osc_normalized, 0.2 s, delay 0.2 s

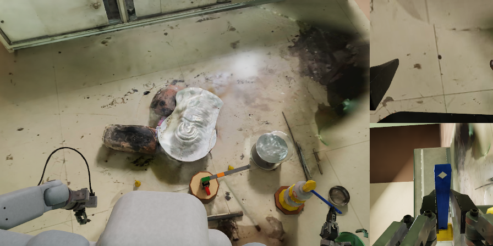R 258 -634 247, 96 -27 0, 0 0 -100, 18. L 227 363 135, 4 -17 -98, -99 -17 -1, 101. Camera -7 -37 1476, 45 1 -89, 5 -100 2

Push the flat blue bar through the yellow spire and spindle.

[0.002, 0.004, 0.003, 0.000, 0.000, 0.000, 1.00, 0.000, 0.000, 0.000, 0.000, 0.000, 0.000, -0.99]
